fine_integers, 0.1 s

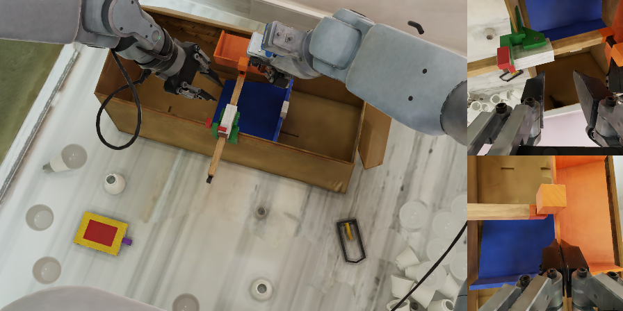R 589 79 239, 19 43 -88, 97 3 23, 2. L 494 140 293, 12 -52 -85, 98 -8 19, 27. Camera 110 -14 1211, 29 9 -95, 30 -95 0
58936,7861,23875,-19718,-21376,-6876,230,49403,13978,29297,19715,17345,-3570,2718

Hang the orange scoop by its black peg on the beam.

58751,8067,23080,-19733,-21271,-6884,0,49399,13990,29293,19709,17358,-3578,2780
